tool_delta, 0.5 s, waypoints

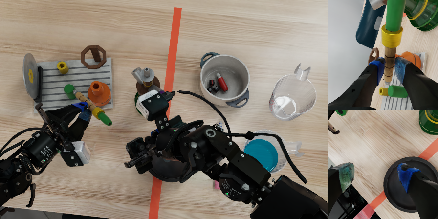R -46 779 186, -55 81 22, 76 36 54, 54. L -161 792 263, 63 21 75, 24 86 -45, 13. Camera 897, 0 95 31, 100 0 0

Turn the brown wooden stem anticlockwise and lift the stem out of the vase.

R532560510498555465512 L453447513535481445487
